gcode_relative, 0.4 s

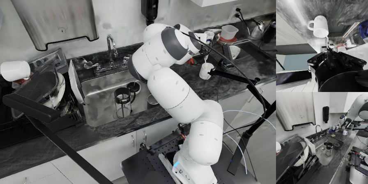R 440 -457 187, -15 -78 -61, 98 -21 4, 4. Camera -167 375 863, 58 -32 -75, -48 -88 0

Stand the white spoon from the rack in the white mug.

G91 G1 X0.5 Y0.1 Z-0.2 A0.0 B0.0 C0.0 S2.6
